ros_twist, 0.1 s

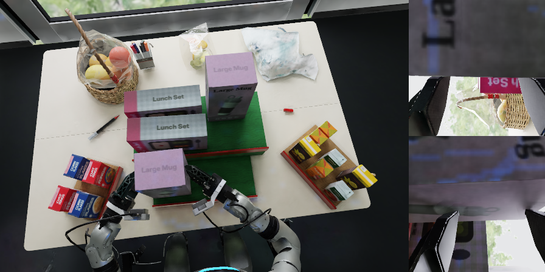R 311 45 217, 62 78 0, 1 -1 100, 62. L 307 191 214, 83 -55 0, -1 -2 -100, 62. Camera 177 5 926, 31 -1 -95, -9 -100 -1

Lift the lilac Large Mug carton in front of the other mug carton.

right_twist: {linear: {x: -0.019, y: 0.012, z: 0.035}, angular: {x: 0.05, y: -0.02, z: 0.09}}
right_gripper: {position: 0.062}
left_twist: {linear: {x: -0.011, y: -0.031, z: 0.035}, angular: {x: -0.01, y: -0.04, z: -0.09}}
left_gripper: {position: 0.062}
